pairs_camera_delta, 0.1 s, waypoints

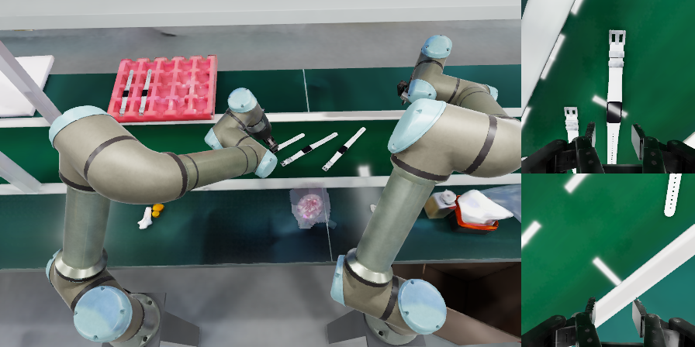R 568 -260 1194, 18 34 92, -73 -58 36, 45. L 38 -113 1176, 31 31 90, -55 -72 43, 45. Camera 1026, -1 -51 -86

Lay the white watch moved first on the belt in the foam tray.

R: position x=+0 y=+0 z=+0 rotation rx=-0.3 ry=-0.5 rz=-0.2 grip=+1 | L: position x=+3 y=+0 z=+9 rotation rx=+0.1 ry=-0.5 rz=-0.5 grip=-1
